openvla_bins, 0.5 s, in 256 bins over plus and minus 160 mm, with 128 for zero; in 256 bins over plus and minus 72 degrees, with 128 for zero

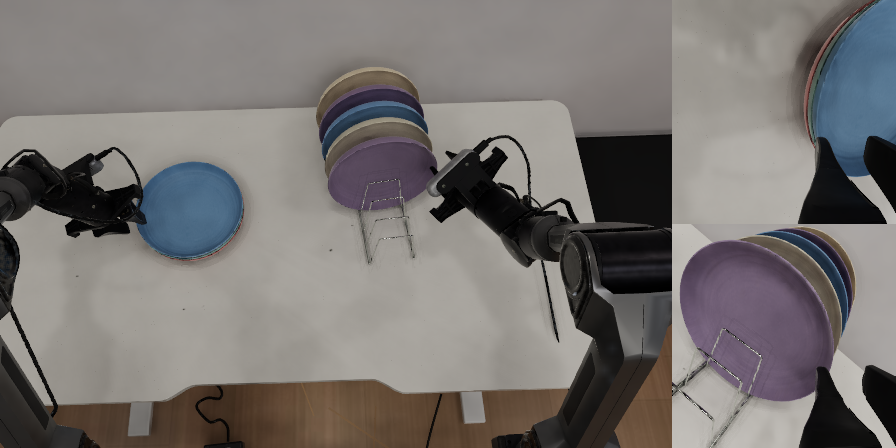R 180 -98 938, -38 -52 76, 71 -70 -12, 29. L -361 -4 995, 34 26 90, 87 -46 -19, 30. Camera 994, -1 -41 -91

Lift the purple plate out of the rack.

126 124 133 128 128 128 77 156 138 38 159 133 144 76
